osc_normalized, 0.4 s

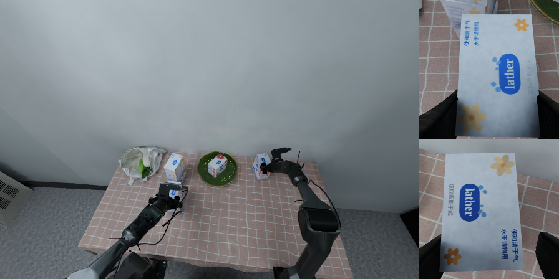R 494 -268 130, 53 14 -83, 27 -96 2, 77. L 263 226 167, 59 -4 -81, -7 -100 -1, 56. Camera -43 29 962, 65 4 -76, 7 -100 1

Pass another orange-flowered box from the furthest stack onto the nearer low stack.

[0.003, -0.001, -0.007, -0.006, -0.007, -0.006, 0.56, 0.001, 0.002, 0.001, -0.009, -0.011, -0.011, -0.57]
